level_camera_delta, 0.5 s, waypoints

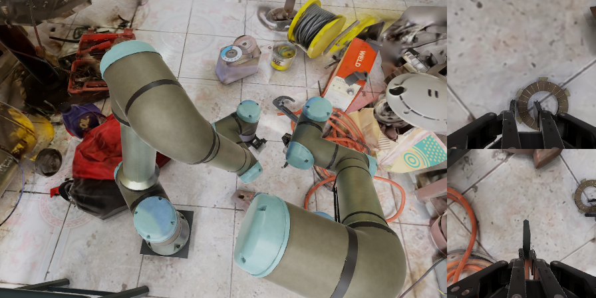R 283 920 447, 4 100 4, -75 0 67, 11. L 96 1023 503, 0 100 0, -67 0 -75, 30. Camera 1042, 2 89 45, 100 -2 0

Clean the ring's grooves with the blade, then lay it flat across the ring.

R430509512500500500489 L432417503500500500501
